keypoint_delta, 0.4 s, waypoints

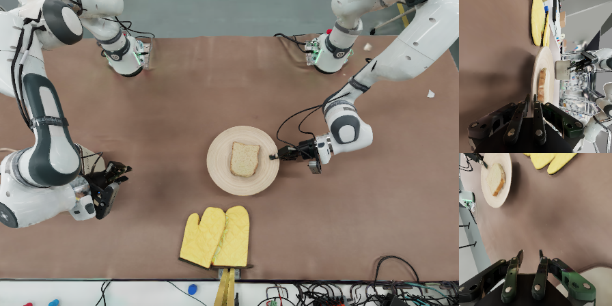R -393 773 197, 29 83 48, -45 56 -70, 38. L 164 862 286, -89 44 -8, -44 -90 -2, 9. Camera 938, -2 94 33, 100 2 0

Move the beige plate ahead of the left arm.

R500500500502497503498502497 L668492509508510483500494485
